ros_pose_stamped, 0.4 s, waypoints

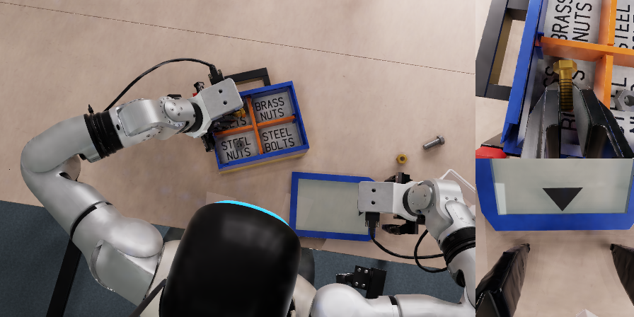R 213 -226 12, -4 18 -98, 98 22 0, 67. L 278 90 57, 41 -51 -76, -77 -63 2, 10. Camera 56 7 920, 17 6 -98, 30 -95 0
right_pose: {position: {x: 0.2135, y: -0.2260, z: 0.0124}, orientation: {x: -0.622, y: -0.777, z: -0.057, w: 0.073}}
right_gripper: {position: 0.0669}
left_pose: {position: {x: 0.2780, y: 0.0896, z: 0.0573}, orientation: {x: 0.847, y: -0.399, z: 0.313, w: 0.156}}
left_gripper: {position: 0.0097}

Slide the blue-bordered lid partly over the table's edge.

right_pose: {position: {x: 0.2098, y: -0.2035, z: 0.0084}, orientation: {x: -0.606, y: -0.790, z: -0.047, w: 0.074}}
right_gripper: {position: 0.0671}
left_pose: {position: {x: 0.2781, y: 0.0897, z: 0.0575}, orientation: {x: 0.847, y: -0.399, z: 0.313, w: 0.156}}
left_gripper: {position: 0.0000}
